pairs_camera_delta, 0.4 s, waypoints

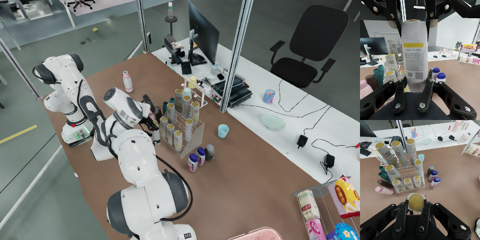R -138 31 1128, 44 38 81, 50 65 -57, 42. L -138 103 1212, 86 -20 46, 46 67 -58, 53. Camera 1262, 0 -65 -76

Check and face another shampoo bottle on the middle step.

R: position x=-1 y=+0 z=+0 rotation rx=-0.6 ry=-0.8 rz=+0.6 grip=+46 | L: position x=+0 y=+1 z=+1 rotation rx=+0.0 ry=+0.0 rz=+0.1 grip=-39
